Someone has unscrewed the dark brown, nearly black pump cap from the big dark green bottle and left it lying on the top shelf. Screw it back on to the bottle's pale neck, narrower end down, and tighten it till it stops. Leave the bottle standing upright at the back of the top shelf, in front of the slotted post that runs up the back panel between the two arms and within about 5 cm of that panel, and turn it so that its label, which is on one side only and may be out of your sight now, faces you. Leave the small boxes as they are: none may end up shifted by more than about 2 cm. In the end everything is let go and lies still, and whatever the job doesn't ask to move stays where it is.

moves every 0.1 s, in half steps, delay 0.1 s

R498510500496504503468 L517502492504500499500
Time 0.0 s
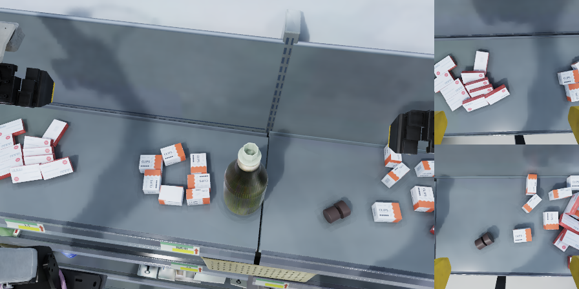C560 R588626325504590544599502488094 L414625353507588548599501484094

R496520499491510505468 L536506483506500499500
R492536499485516510482 L559506472512500498500
R490548499480522515500 L570498469520498497500
R488552498476524515500 L567494471524494497500
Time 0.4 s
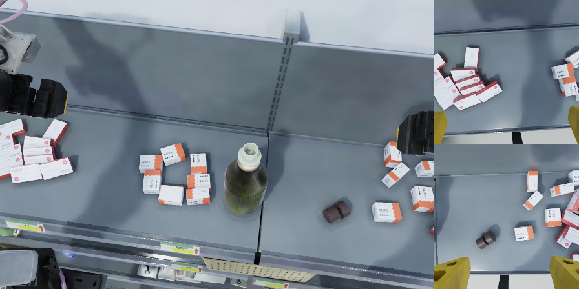C560 R588630325503592540598504483062 L423629348509588547598501479094

R488552498476526515500 L566494477524490495500
R487552496476526515500 L564496481524486495500
R487550494478526515500 L562498484523484493500
R487550494476526515500 L562498484525484493500
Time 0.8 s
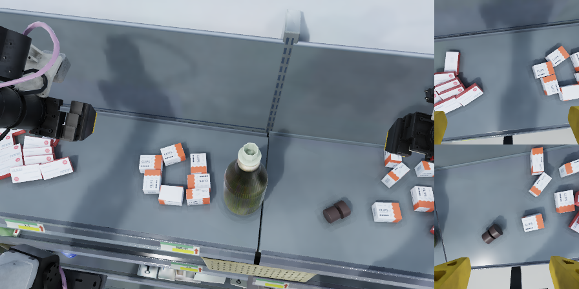C560 R586637326500596529595509471062 L437631341512584553597502475094

R487550494476526515500 L562494484525482493500
R487550494476526515500 L559492486525482493500
R485552492476526515500 L559492486525480491500
R483550492476526517500 L557496486525478491500
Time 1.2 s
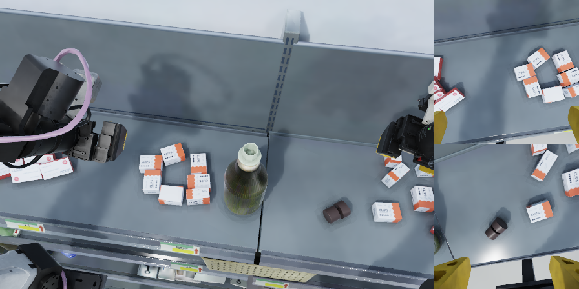C560 R585645325496598519590511459062 L449633335513579560596504474094

R481548492476524517500 L558496484525480491500
R481548492476526517500 L561496486525480491500
R479550491474526518500 L563500488525480491500
R479548491476524517500 L563500488523480491500
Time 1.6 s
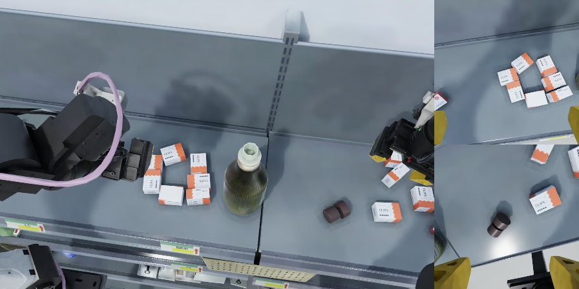C560 R584652325492599509584512447062 L461634330514574566596505474094

R477550493474524518500 L565500487523480491500
R477550493474526520500 L567498487525480489500
R477548493476524517500 L563494490525482489500
R477548493476526519500 L567488491524482487500
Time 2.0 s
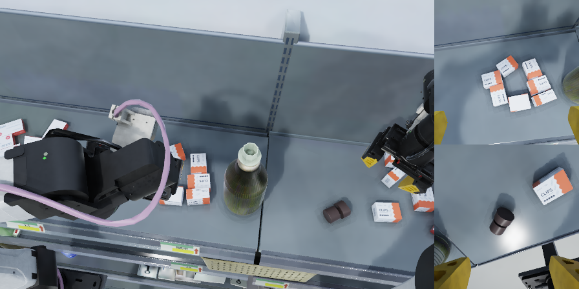C560 R582659325485599499576511436062 L473638325512569572597507477094

R479548495476526517500 L572482493524482485500
R481546494476526517500 L570480493522484485500
R481550494474526518500 L571484491522486487500
R481550492474528520500 L571486491523486489500
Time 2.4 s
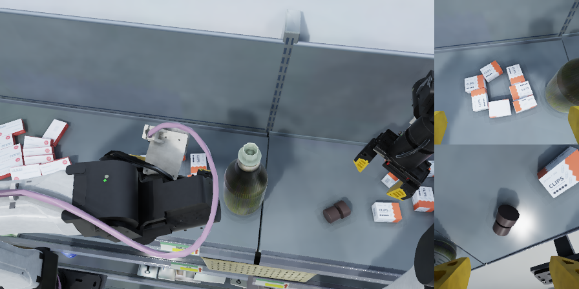C560 R579666325477597491568509427062 L485640321511563577598506481094

R481544492476526517500 L566484493521486489500
R481546492474528520500 L566488493521486491500
R481548492474528520500 L566488493519486493500
R483544492476526517500 L558488494520488495500
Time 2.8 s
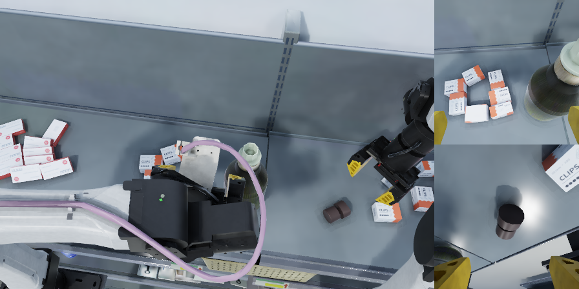C560 R577673325469594484559506419062 L498641319510558581599504485094

R485534490480522515500 L554492495518488498500
R487522492483518512500 L542490496518488500500
R489516491485514510500 L538488499516490500500
R489514489485512510500 L530488500516492502500
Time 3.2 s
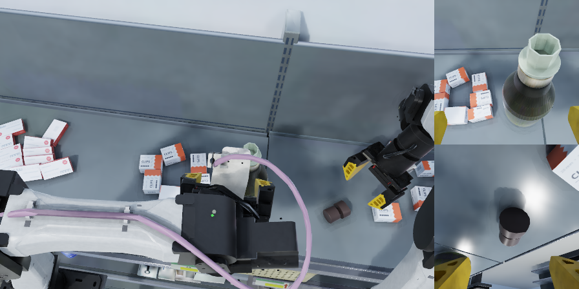C560 R576678325463591481552503414062 L509642317509554584599501489094

R490514489487510508500 L520488501514494502500
R490508487489508508500 L510486503512494502500
R492506487489506506500 L506488501513496504500
R492504487491504505500 L508488501513496504500
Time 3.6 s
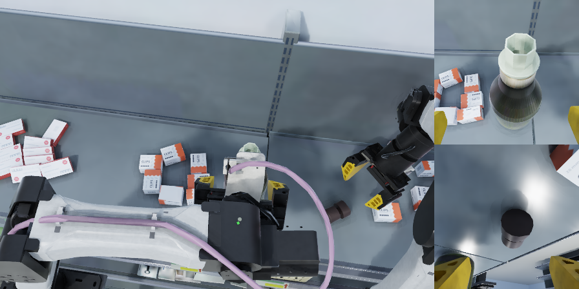C560 R575679325461590481549503413062 L512642316507552585600500491094

R494504487491504505500 L510490501513496504500
R494504487491504505500 L512492502513496504500
R494504487491504505500 L510492503513496504500
R494504487491504505500 L508490503511498505500
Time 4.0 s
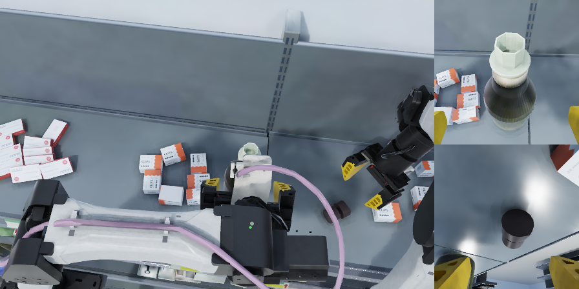C560 R576679325461590481549503413062 L515643316506551586600500492094

R494504485491504505500 L504488501511498505500
R494504485491504505500 L498488502511498505500
R494504485489504506500 L496488503511498507500
R494502487491504505500 L497490504509500507500
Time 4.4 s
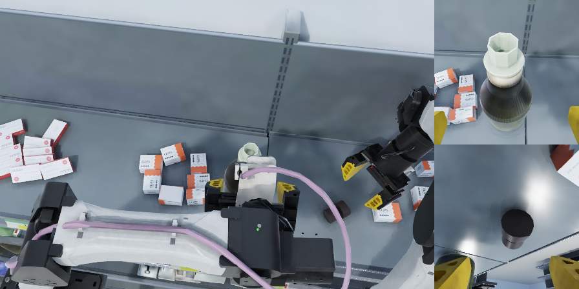C560 R576679325461590481549503413062 L516643315506550586600500493094

R494502487491504505500 L497490504509500507500
R494502487491504505500 L497490504509500507500
R494502487491504505500 L497490504509500505500
R494502487491504505500 L497490504509500505500
R494502487491502505500 L497490504509500505500
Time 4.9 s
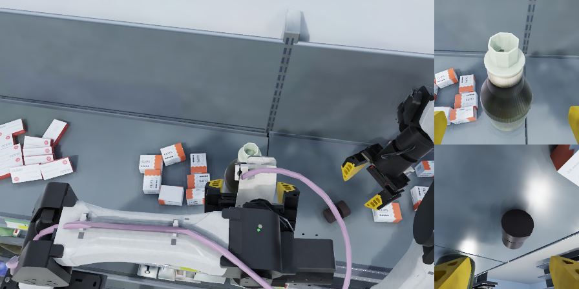C560 R576680325461590481548503412062 L516643315506550586600500493094

R494500487490502503500 L497490504509500505500
R494498489492500503500 L497490504509500505500
R495498491 L497492504509500505500
R495498493 L498494502507500505500
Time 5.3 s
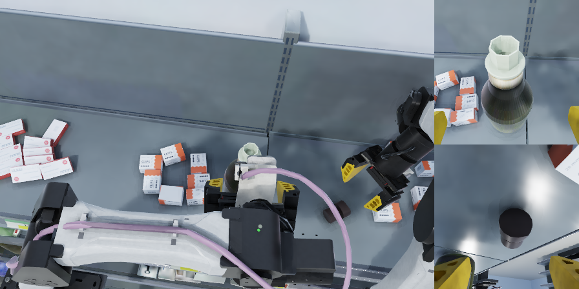C560 R575680324459589479548501412062 L516642316506548588600501493094

R497498492
R497498492
R497498492
R497498492
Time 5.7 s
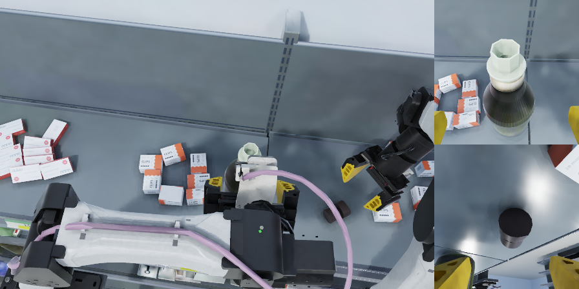C560 R575680324459589479548501412062 L516642316505547588600502493094

R497498492
R497498494
R497498496
hold
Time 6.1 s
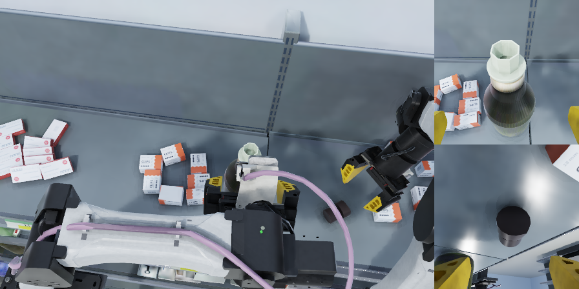C560 R575680323459588477548500412062 L516642316505546588600503493094

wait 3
R496508499 L499504510
R494518497 L501508520500498500500
R489538491 L502518542500496500500
R487550494 L499526555500494500500
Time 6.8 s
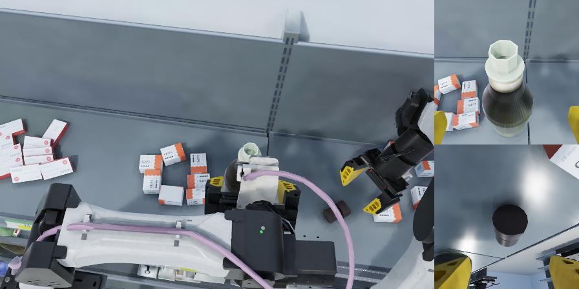C560 R574682321458587475548498412062 L516642316505546588600502493094

R488544502506500497500 L497524553
R489540510510500497500 L500518546
R491536511510500497500 L503512536500500498500
R491536509508500497500 L502510532
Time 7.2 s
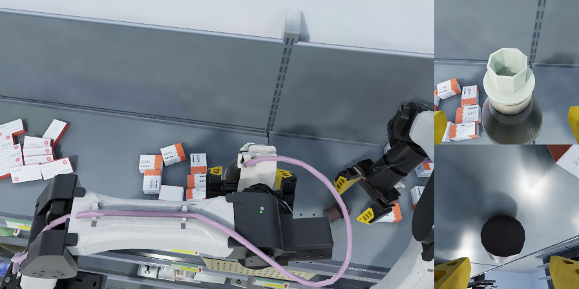C560 R572688319458587475547498412062 L516647324502546589600504496094

R493530509508500497500 L500504532497498496500
R493526511508500497500 L498502529
R495520511508500497500 L499500520
R495518509506500497500 L498502518
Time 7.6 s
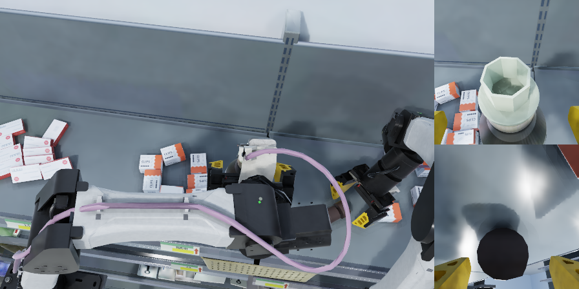C560 R571691319458588476547498412062 L516648328500546589600505497094

R495520509 L496504519
R493522505 L495506521498498498500
R493522505 L495504521
R495516507 L496502515
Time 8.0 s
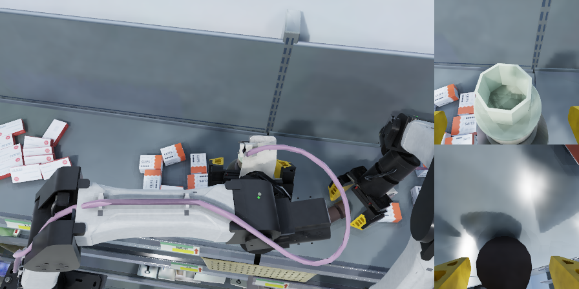C560 R570693318458588476547498412062 L516648330500546589600505498094

R497510508 L497502510
R499506510 L497502508
R499506508 L497502506
R499506508 L495502507
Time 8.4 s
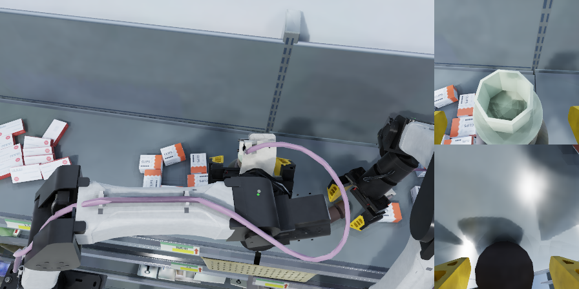C560 R570694319458588476547498412062 L517648330500546589600505498094

R499506508 L495502507
R499506506 L495502507
R499506506 L495502507
R497504506 L495502507
R497504504 L495502507
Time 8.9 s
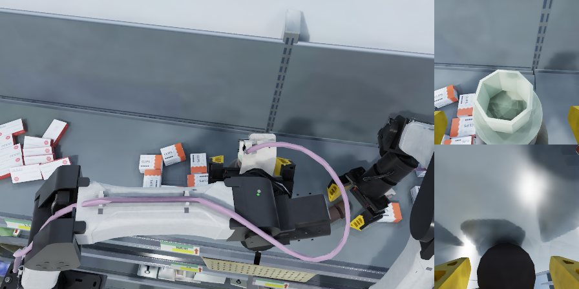C560 R570694319459588477547499412062 L516648330500546589600505498094

R497502504 L495500507
R499504504 L496498503
R499504504 L498494500
R499502504 L500492498
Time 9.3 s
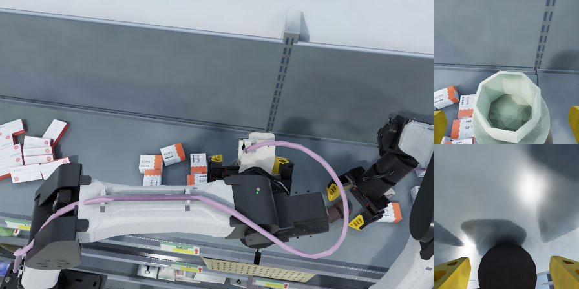C560 R570694319459588477547499412062 L516650332499546589600506498094

R498502502 L500492498
R499502504 L499492496
R499502504 L499492496
R498502502 L498492498
R498502502 L498492498
R499502504 L498492498
R498502502 L497492496
R498502502 L497492496
R498502502 L498492498
R498502502 L498492498
R499502504 L498492498
R499502504 L498492498
L498492498
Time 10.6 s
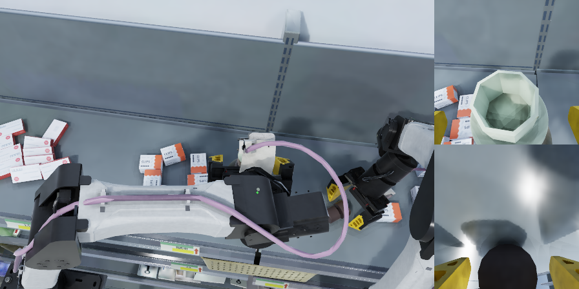C560 R570695319459588477547499412062 L516650331499546589600505498094

L498492498
L498494498
L498496498
L498496498
L498496498
L500494498
L500494498
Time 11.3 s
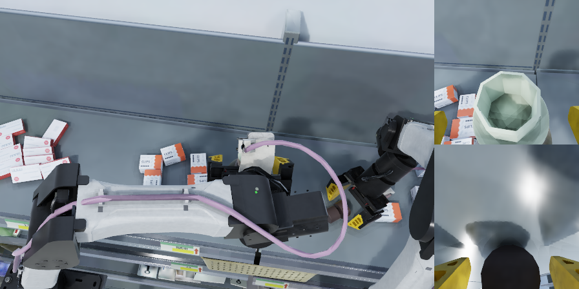C560 R570695320459588478547500412062 L516649331499546589600505498094

L500494498
L500496498
R500500498500500500460 L500492498500500498460
R500500498500500500460 L500488498500500498460
R500500500500500500460 L500488498500500498460
R500498500502500500464 L500488498500500498460
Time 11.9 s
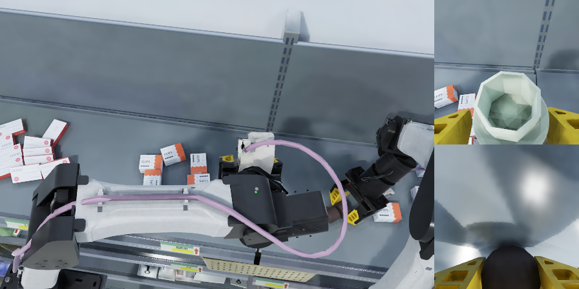C560 R570695319459588477547499412036 L516649331500546589600505498046

R502488502502500500464 L499460504507498493460
R504478501502500500464 L497432510515498490460
R506458503 L496406515519496487460
R509438505 L494380517524494483460
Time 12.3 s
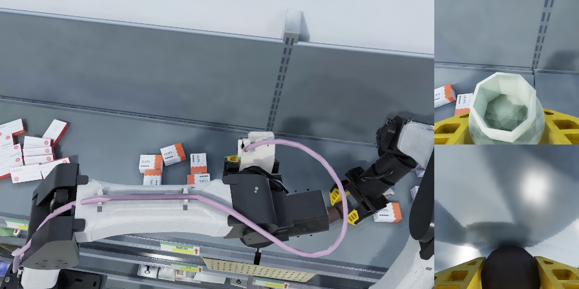C560 R570694319459588477547499412036 L516649331500547588600503498040

R511428511508498497490 L500368528526494482490
R511426509511496494490 L505360542530492480490
R511440505517490490490 L514372559530492480490
R510452503520486485490 L519388570528492482490
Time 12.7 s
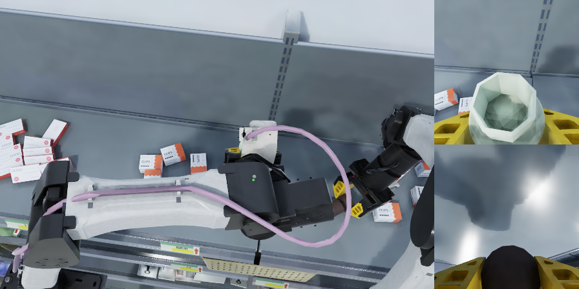C560 R570687321460589480547502412036 L517640334502548588600501498040

R509466507528480480490 L531410579526492486490
R507478509531476476490 L542424585526494486490
R510488513537476473490 L554430588526494482490
R513492519539476473490 L556428585525496478490
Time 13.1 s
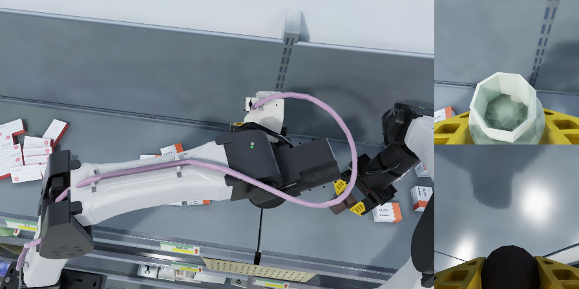C560 R570683321469594488556508417036 L521638345500547588600504498040

R516492526542476470490 L557424583525496477490
R516492530544474470490 L555422581527494474490
R517490534546474470490 L550430574527494474490
R519490536546474470490 L545440567525494475490
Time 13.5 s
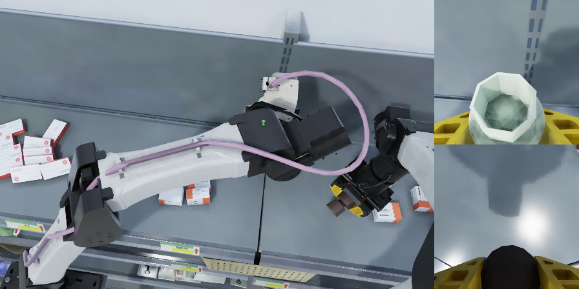C560 R570684321480598501566514426036 L528640356501548588600504496040

R519488538548476469490 L535452550523498477490
R517486540548476469490 L533456538521502477490
R518484542548476467490 L530454526521512475490
R518482546550476467490 L529450520521524473490
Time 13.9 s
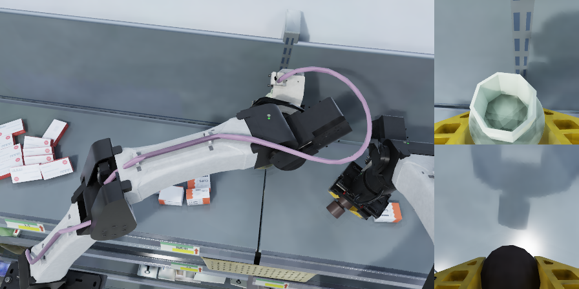C560 R570684322490598516576518438036 L531649360503550587599508492040

R518480546550476467490 L526426517520536471490
R518478546550476469490 L530430514515546474490
R516474548552476469490 L538428513515552476490
R515472551552476469490 L543426508515556476490
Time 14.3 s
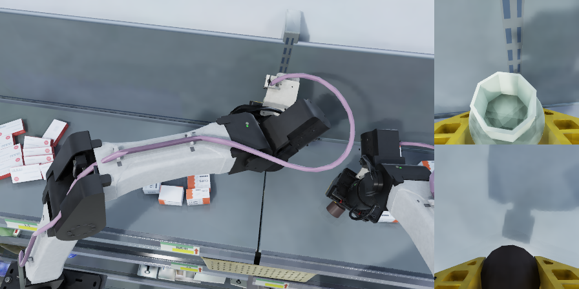C560 R570685324497595530584519449036 L530649361517549585597506477040

R515470551554476467490 L547424506517560474490
R515466552554476467490 L549422502517562474490
R515464552556478466490 L550422499517564474490
R513460555556478468490 L552422495515566474490
